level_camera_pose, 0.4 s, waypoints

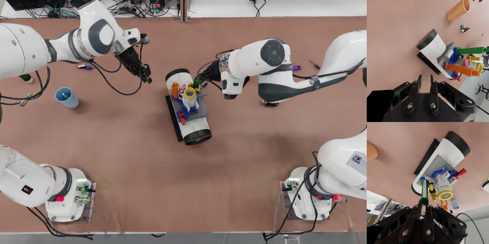R 61 742 469, -48 82 32, -59 -4 -80, 12. L -161 814 501, 41 88 -23, 77 -47 -43, 25. Camera 1038, 0 94 35, 100 0 0
R515686367452582532441496420012 L460704375541588477577453457025

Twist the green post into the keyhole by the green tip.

R515686366464583542423500436000
